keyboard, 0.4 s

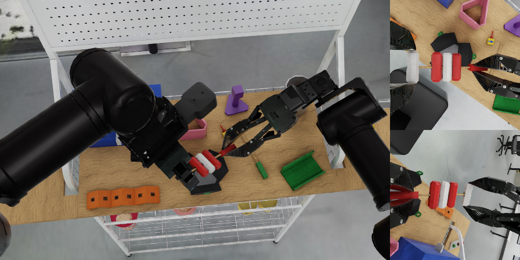R 76 864 367, -78 47 -41, -55 -19 82, 11. L -25 818 291, 21 98 3, 66 -12 -74, 49. Camera 1100, 0 90 43, 100 0 0

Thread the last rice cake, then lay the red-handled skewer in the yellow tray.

R> x11 L> d7 f4 w6 x10
